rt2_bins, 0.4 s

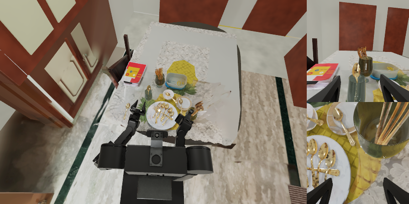R 359 -208 123, 59 -10 -80, -44 -87 -21, 72. L 453 115 196, 94 -26 23, -28 -96 8, 56. Camera -132 13 1248, 49 1 -87, 4 -100 1

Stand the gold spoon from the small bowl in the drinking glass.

0 142 148 129 83 135 159 156 128 128 128 128 128 128 112
